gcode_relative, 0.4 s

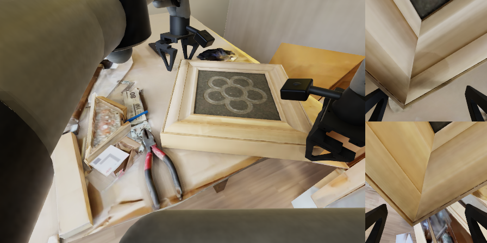R 288 -217 49, 13 -2 -99, 77 -63 12, 89. L 603 69 48, -15 4 -99, -76 63 14, 89. Base. Camera 65 60 341, 69 0 -72, -1 -100 0

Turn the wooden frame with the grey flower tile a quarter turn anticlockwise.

T1 G91 G1 X0.4 Y1.2 Z-32.9 A0.2 B1.0 C-0.3 S89.5
T2 G91 G1 X-0.8 Y-3.9 Z-17.2 A-0.5 B-0.9 C0.0 S88.9
M100 (base) 0.1 0.3 0.0
